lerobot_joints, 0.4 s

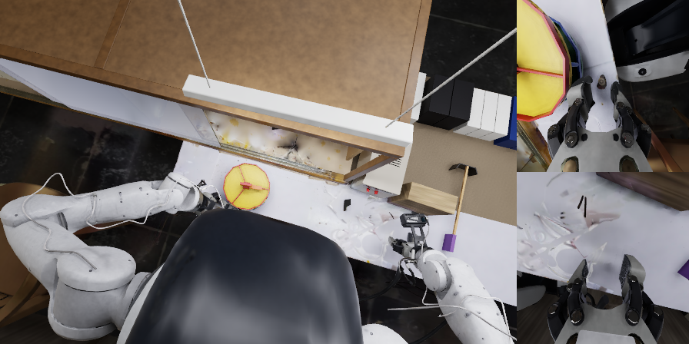R joints -14 10 -26 -103 -15 -6 24, 250 -486 24, 32 12 -94, 27 -96 -3, 59. L joints 65 -29 -22 -117 80 -38 -26, 188 140 14, -5 -47 -88, -96 26 -8, 30. Camera 183 0 1027, 17 4 -98, 25 -97 0
{"right_j1.pos": -13.7, "right_j2.pos": 9.9, "right_j3.pos": -25.6, "right_j4.pos": -103.3, "right_j5.pos": -14.7, "right_j6.pos": -5.6, "right_j7.pos": 23.8, "right_grip.pos": 49, "left_j1.pos": 64.9, "left_j2.pos": -29.3, "left_j3.pos": -22.4, "left_j4.pos": -117.0, "left_j5.pos": 79.6, "left_j6.pos": -38.4, "left_j7.pos": -25.6, "left_grip.pos": 25}

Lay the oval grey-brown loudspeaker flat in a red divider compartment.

{"right_j1.pos": -21.9, "right_j2.pos": 11.5, "right_j3.pos": -23.7, "right_j4.pos": -95.6, "right_j5.pos": -9.3, "right_j6.pos": -6.2, "right_j7.pos": 16.0, "right_grip.pos": 49, "left_j1.pos": 64.8, "left_j2.pos": -29.3, "left_j3.pos": -22.4, "left_j4.pos": -117.0, "left_j5.pos": 79.5, "left_j6.pos": -38.5, "left_j7.pos": -25.6, "left_grip.pos": 26}
